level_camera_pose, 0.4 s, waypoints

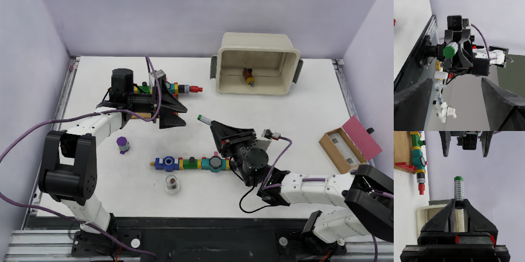R 64 732 468, -33 3 94, 7 -100 6, 15. L -35 715 493, 99 11 2, 11 -99 5, 60. Camera 954, 1 85 52, 100 -1 0
R516683367467503594507400506015 L491679373599511502511401505060

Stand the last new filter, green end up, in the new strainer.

R513681366463499593512401503000
